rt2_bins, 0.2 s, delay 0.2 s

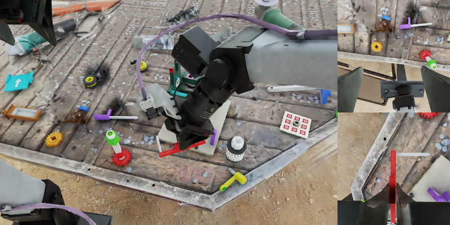R 183 49 109, -29 57 -77, 92 39 -6, 8. L 276 349 308, 46 1 -89, 2 -100 0, 87. Camera -82 1 558, 61 15 -78, 15 -99 -8

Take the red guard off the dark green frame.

0 124 126 113 130 129 135 255 128 128 128 128 128 128 0
